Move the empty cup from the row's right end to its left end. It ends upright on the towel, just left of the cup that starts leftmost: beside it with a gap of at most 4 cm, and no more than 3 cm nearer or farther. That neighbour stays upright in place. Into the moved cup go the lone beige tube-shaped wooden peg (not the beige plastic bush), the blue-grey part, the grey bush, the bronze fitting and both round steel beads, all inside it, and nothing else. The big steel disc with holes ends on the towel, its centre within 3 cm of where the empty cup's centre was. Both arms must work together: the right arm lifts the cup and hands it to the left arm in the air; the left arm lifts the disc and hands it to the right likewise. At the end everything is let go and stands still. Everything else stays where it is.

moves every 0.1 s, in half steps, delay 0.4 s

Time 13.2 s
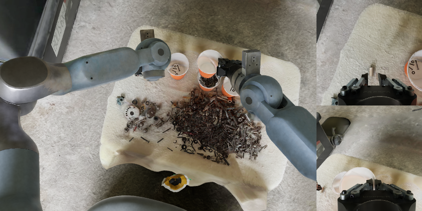C575 R545783365479576562598514515005e612707245 L489818363491598519599507511024e424704312

R491496503 L498512501498496501500
R490496501 L501510502
R492498501 L503512501e502522493
R492498501e499482511 L501512502e499524490
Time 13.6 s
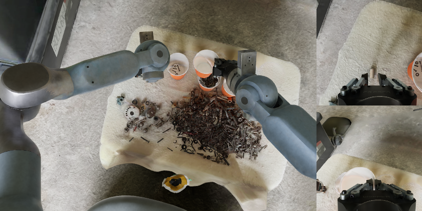C575 R543783365479576562598515515005e611706247 L489822363492598519599506511024e424709310

R492498501e499476511 L501510497
R498496501
R498496501
R496496501
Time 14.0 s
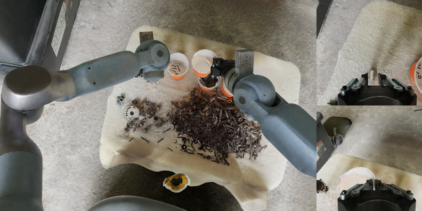C575 R541783365479576562598514515005e611704249 L488824364491598518599507512024e425712309

R496496501
hold
hold
hold
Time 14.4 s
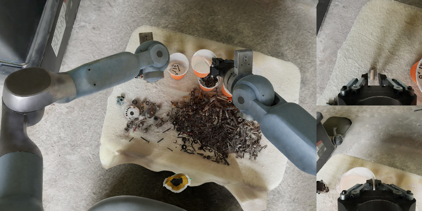C575 R541783366480576562598514515005e611701250 L488825364491598518599507513024e425713309

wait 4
L500500500500500500494
L500500500500500500494
L500500500500500500488
L500500500500500500489
L500500500500500500491
L500500500500500500493
L500500500500500500494
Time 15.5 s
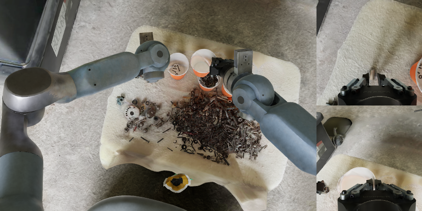C575 R541782366479576562598514515005e611701250 L488825364491598518599507513019e425713309

L500500500500500500495
L500500500500500500495
L500500500500500500504
hold
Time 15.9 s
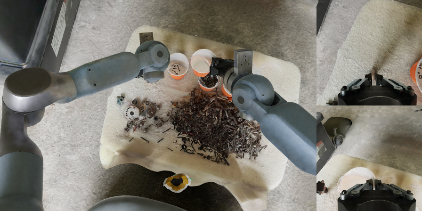C575 R541782366479576562598514515005e611701250 L488825364491598518599507513010e425713309

hold
hold
L500470500501516497500
L500442500503530495500
L499426504504536494500
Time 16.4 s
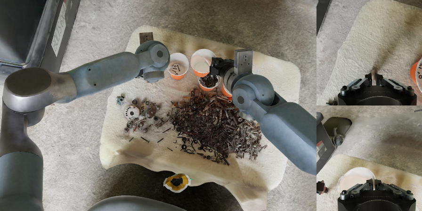C575 R541782366479576562598514515005e611701250 L488825364491598518599507513010e424713309

L503426501504538494500
L504426499504538494500
L502426499504536494500
L506430498504538494500
L510432499503538495500
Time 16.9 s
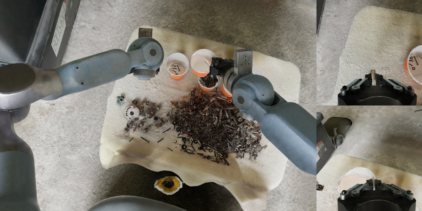C575 R541782366479576562598514515005e611701250 L488815364497598521600504492010e417707309

L520436496503536495500
L528438497504536494500
L538442494504536494500e519378519
L538444500506536498500e538366519
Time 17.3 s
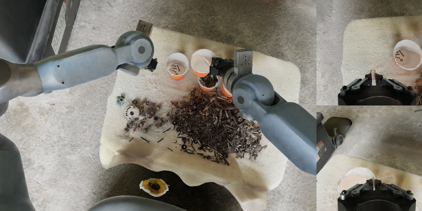C575 R541782366479576562598514515005e611701250 L490801364507597523594501466010e408697309

L540446501506538498500
L540448499506538498500
L541450497504536499500e546408499
L543450496504536499500e548418499
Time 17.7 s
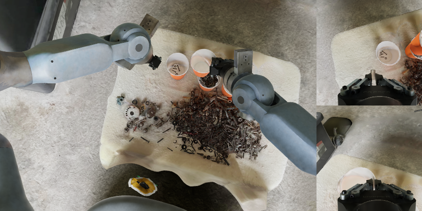C575 R541782366479576562598514515005e611701250 L497789362518596521582497443010e408682311

L541452503506536498500
L543454502505534496500
L551464495503534495500e541460497
L556470496503536495500e552462497
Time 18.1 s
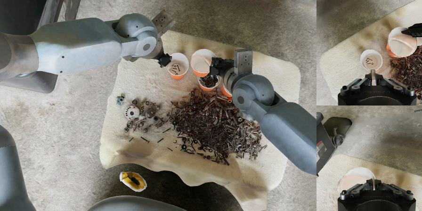C575 R541782366479576562598514515005e611701250 L508779361526595518563497422010e417664312

L554486499505536496500
L558500502505534496500
L552530499501524497500e564508508
L542550501500514500500e562520509
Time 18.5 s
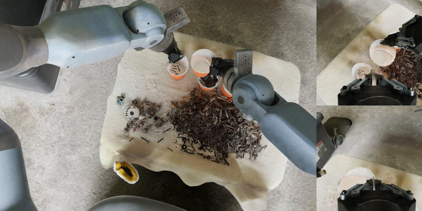C575 R541782366479576562598514515005e611701250 L518771360533594512540498409010e425656312

L524552502501508502500
L516544503
L509540503
L507536502
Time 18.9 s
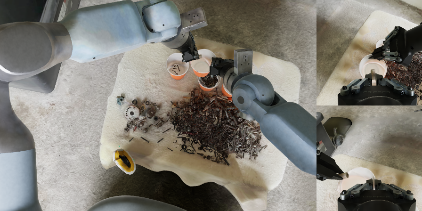C575 R541782366479576562598514515005e611701250 L531772359538592507520499402010e436655313

L505530503
L503524503
L503520501
L501516502
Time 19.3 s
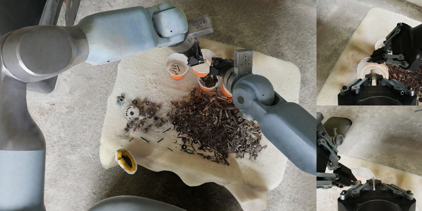C575 R541782366479576562598514515005e611701250 L534781359538592506518500402010e442660314

L501512502
L501512502
L501512502
L500514500
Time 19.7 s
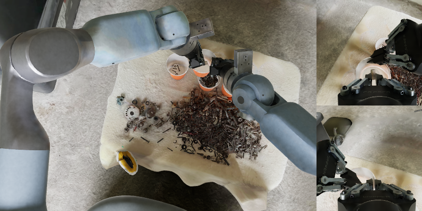C575 R541782366479576562598514515005e611701250 L536785360538592506518500402010e444664315

L498510501
L498506501
hold
hold
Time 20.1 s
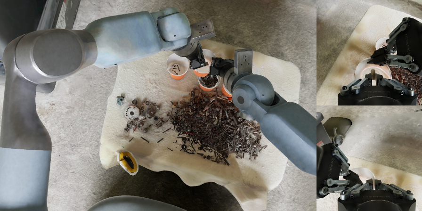C575 R541782366479576562598514515005e611701250 L536787360538592506518500402010e445665315

hold
hold
hold
hold
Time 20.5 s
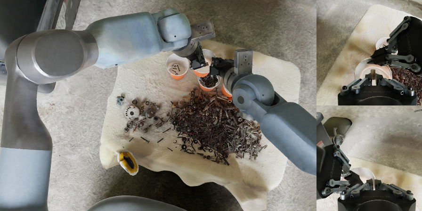C575 R541782366479576562598514515005e611701250 L536788360538592507518500402010e445666315

hold
L500500500500500500516
L500500500500500500516
L500500500500500500513
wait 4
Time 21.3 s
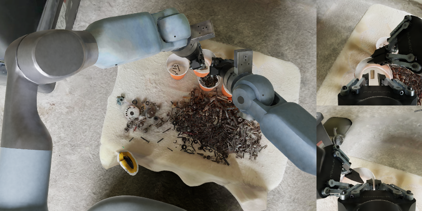C575 R541782366479576562598514515005e611701250 L536788360538592507518500402023e445666315

L486458496
L471416495499498498500
L479418501500484487500
L496448501501474477500
L501480496500472475500
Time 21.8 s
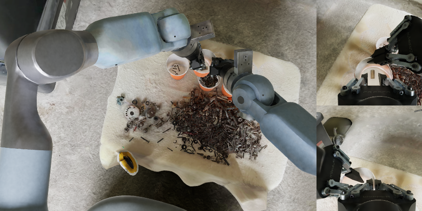C575 R541782366479576562598514515005e611701250 L536787360537592506518500402025e444665315

L499486503500472475500
L499494509498472475500
L497500516497472473500
L498504518499470473500
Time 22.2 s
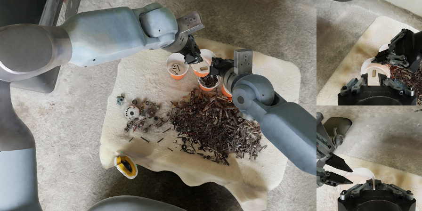C575 R541782366479576562598514515005e611701250 L533775361546588513530498405025e432659313

L495508516500470475500
L499522504497484484500
L500530500498494494500
L501526504
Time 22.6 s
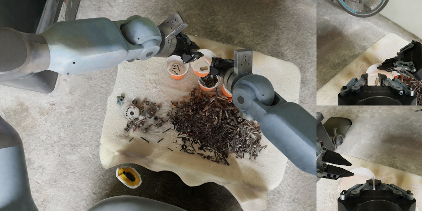C575 R541782366479576562598514515005e611701250 L532773366557578524549491413025e421664313

L503522503
L501518504499498498500
L501514502
L500512500
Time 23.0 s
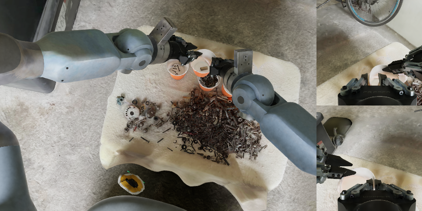C575 R541782366479576562598514515005e611701250 L532777367561573530557486419025e417671313

L501510502
L501512502
L501512502499498498500e496518501
L500510500e496516499
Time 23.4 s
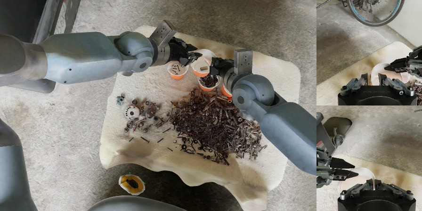C575 R541782366479576562598514515005e611701250 L532781368562572531558486419025e418673314

hold
L499498504
L499496504
L499496503
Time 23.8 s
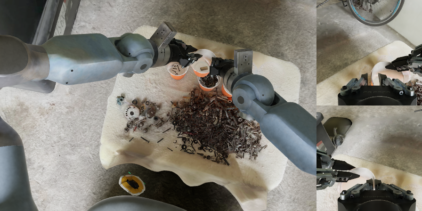C575 R541782366479576562598514515005e611701250 L532783368562572531558485420025e419675314

hold
L501496502
L501496502
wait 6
L500500500500500500494
L500500500500500500494
L500500500500500500488
L500500500500500500489
L500500500500500500490
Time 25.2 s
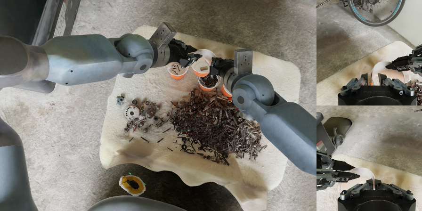C575 R541782366479576562598514515005e611701250 L532783368562572531558485420025e418676314

L500500500500500500493
L500500500500500500495
L500500500500500500495
hold
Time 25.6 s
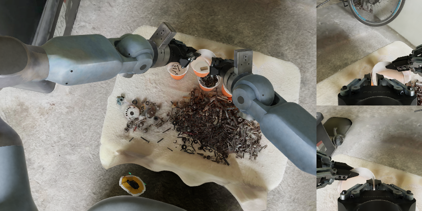C575 R541782366479576562598514515005e611701250 L532783368562572531558485420012e418676314

hold
hold
L500500500500500500504
hold
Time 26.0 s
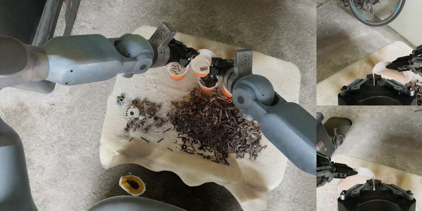C575 R541782366479575562598514515004e611701250 L532783368562572532558485420004e418676314

hold
hold
R500502500500500500527
R500502500500500500527
R500500500500500500520
R500500500500500500505
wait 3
R506474485
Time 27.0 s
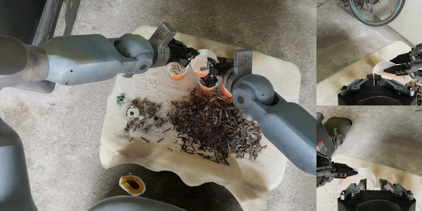C575 R540782366479575562598514515030e611701250 L532783368562572532558485420004e418676314

R509448472
R509436470
R502458470505492503500 L472502510
R502484468509484501500 L442502517499500503500
R509498465508482499500e526476459 L423504528
R502502476504488501500e516476478 L453502518
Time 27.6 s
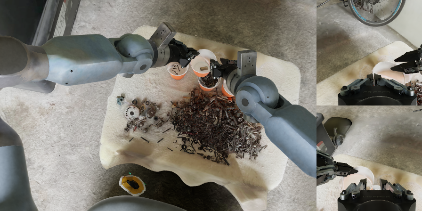C575 R542777362480576562598514515030e614698247 L532783368562572532558485420004e418676314

R507504477506488500500 L451502518499500503500e467508490
R505508471511482501500 L441502518497500505500e459508486
R512518460509480501500 L424502530
R506514473504488501500 L457500517
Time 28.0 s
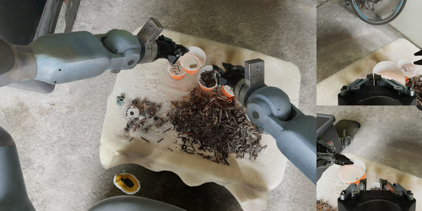C575 R543773356473572563596514525030e618695239 L523783371562572531558485420004e412675312

R506512475504490501500 L453502518
R502512468509484501500 L441504520499502503500
R511522458509482501500 L419506529
R506516473504488501500 L448502522e473508488
